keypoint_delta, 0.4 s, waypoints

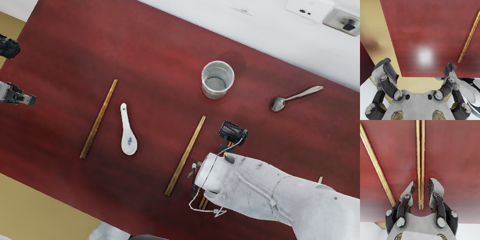R 111 1127 105, 9 98 19, 90 1 -43, 33. L -428 1014 291, 8 98 19, 92 0 -39, 120. Camera 1142, 0 98 21, 100 0 0

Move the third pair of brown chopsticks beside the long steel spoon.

R500503499529501486469501515 L499500501496501501504501497
